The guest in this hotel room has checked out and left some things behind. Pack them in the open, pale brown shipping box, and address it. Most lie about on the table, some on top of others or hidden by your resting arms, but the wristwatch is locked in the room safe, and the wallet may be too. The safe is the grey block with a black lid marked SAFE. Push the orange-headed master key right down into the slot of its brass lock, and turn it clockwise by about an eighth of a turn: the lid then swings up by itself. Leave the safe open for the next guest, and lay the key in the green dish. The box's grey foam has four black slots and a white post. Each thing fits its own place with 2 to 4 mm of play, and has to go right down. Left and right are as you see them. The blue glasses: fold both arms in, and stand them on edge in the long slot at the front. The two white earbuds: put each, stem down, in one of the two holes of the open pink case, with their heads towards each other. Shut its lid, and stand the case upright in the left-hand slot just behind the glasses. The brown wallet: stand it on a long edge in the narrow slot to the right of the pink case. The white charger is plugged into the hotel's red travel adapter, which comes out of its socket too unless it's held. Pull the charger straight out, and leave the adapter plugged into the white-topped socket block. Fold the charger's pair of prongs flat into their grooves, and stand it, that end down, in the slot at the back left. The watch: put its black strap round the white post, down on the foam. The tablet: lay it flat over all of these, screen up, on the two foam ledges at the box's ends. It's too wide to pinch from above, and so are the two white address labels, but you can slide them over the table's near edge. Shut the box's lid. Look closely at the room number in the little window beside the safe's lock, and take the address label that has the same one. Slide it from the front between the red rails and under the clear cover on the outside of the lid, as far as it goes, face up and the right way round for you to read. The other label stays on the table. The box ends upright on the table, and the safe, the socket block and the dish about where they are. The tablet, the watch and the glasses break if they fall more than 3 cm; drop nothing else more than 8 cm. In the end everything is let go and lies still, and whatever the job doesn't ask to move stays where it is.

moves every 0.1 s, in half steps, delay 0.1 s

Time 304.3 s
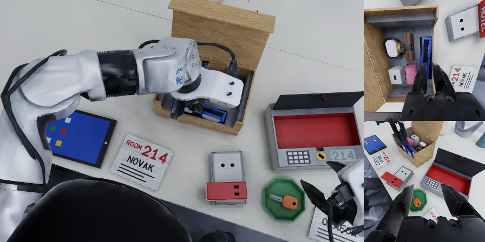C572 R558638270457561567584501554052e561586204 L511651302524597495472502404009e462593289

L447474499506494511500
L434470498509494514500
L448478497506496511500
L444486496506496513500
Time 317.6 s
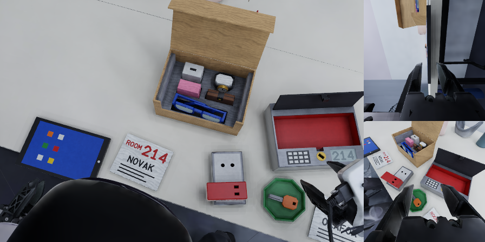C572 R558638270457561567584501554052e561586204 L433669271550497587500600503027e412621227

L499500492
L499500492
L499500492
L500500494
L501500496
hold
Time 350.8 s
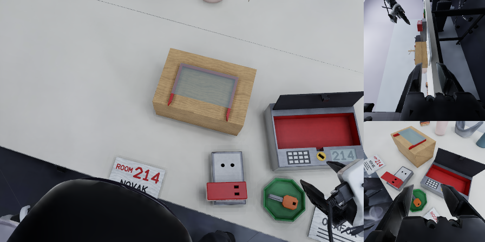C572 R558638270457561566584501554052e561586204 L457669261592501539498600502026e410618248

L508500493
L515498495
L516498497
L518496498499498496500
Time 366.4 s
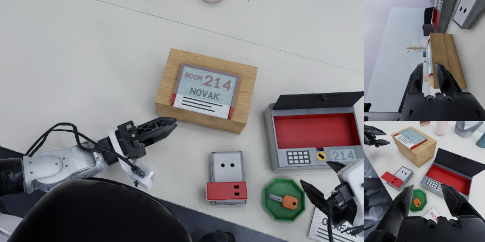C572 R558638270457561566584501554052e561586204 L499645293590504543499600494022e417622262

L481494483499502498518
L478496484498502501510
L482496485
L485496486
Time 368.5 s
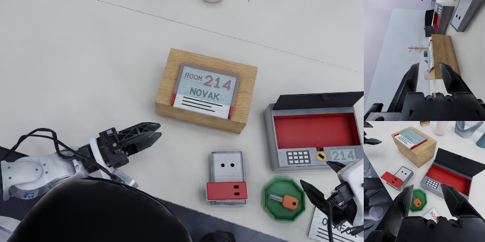C572 R558638270457561566584501554052e561586204 L493643289591503542499600493039e412616260

hold
hold
hold
hold
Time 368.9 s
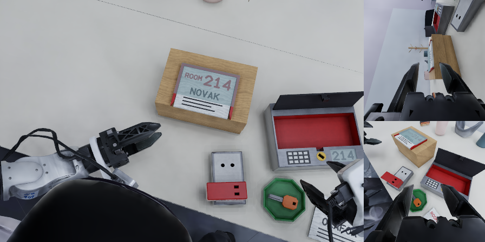C572 R558638270457561566584501554052e561586204 L493643289591503542499600493039e413616260

hold
hold
hold
hold
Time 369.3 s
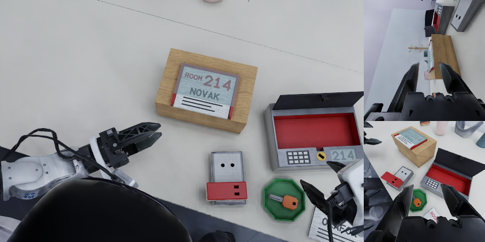C572 R558638270457561566584501554052e561586204 L493643289591503542499600493039e413616260

done
